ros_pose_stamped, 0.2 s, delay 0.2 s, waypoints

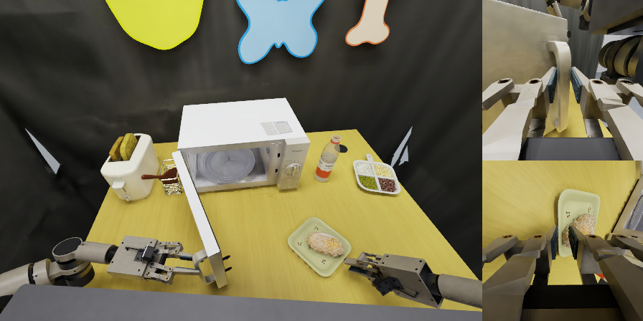R 289 -279 61, 42 42 -80, 59 54 59, 15. L 232 127 176, -6 -100 -1, -100 6 0, 20. Base. Head 3 45. Camera 75 6 673, 70 5 -71, 5 -100 -2
right_pose: {position: {x: 0.2887, y: -0.2795, z: 0.0615}, orientation: {x: 0.379, y: 0.871, z: 0.290, w: 0.117}}
right_gripper: {position: 0.0155}
left_pose: {position: {x: 0.2324, y: 0.1271, z: 0.1761}, orientation: {x: 0.487, y: -0.518, z: 0.481, w: 0.513}}
left_gripper: {position: 0.0199}
base: {forward: 0.0000, left: 0.0000, turn_left: 0.000}
head: {pan: 0.054, tilt: 0.780}

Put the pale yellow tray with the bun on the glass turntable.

right_pose: {position: {x: 0.2859, y: -0.2807, z: 0.0552}, orientation: {x: 0.371, y: 0.861, z: 0.320, w: 0.134}}
right_gripper: {position: 0.0147}
left_pose: {position: {x: 0.2286, y: 0.1384, z: 0.1760}, orientation: {x: 0.480, y: -0.524, z: 0.474, w: 0.520}}
left_gripper: {position: 0.0166}
base: {forward: 0.0000, left: -0.0001, turn_left: 0.000}
head: {pan: 0.052, tilt: 0.773}
